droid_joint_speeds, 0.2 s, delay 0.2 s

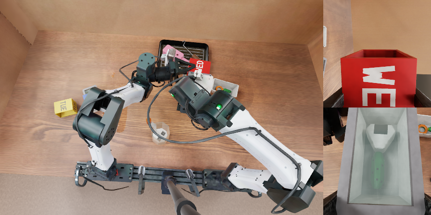R joints 51 81 84 -73 28 51, 250 -70 267, 57 -6 -82, -12 -99 0, 70. L joints -23 109 60 47 56 -89, 389 -62 235, 19 -98 -1, 2 -1 100, 55. Camera -19 39 858, 37 1 -93, 6 -100 1

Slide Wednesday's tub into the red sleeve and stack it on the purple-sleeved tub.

[0.01, 0.01, 0.00, 0.00, 0.02, 0.02, 0.68, 0.00, 0.00, 0.01, 0.00, -0.01, -0.02, 0.85]
